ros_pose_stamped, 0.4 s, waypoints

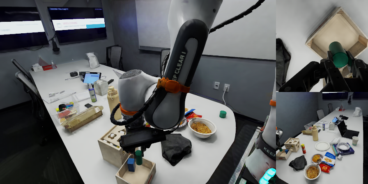R 361 282 154, 1 2 -100, 46 89 2, 29. Camera 42 499 615, 71 -56 -43, -65 -76 -10
pose: {position: {x: 0.3614, y: 0.2819, z: 0.1538}, orientation: {x: 0.237, y: 0.971, z: 0.009, w: 0.004}}
gripper: {position: 0.0288}

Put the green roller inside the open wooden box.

pose: {position: {x: 0.3895, y: 0.3251, z: 0.1226}, orientation: {x: 0.244, y: 0.970, z: -0.005, w: 0.004}}
gripper: {position: 0.0000}
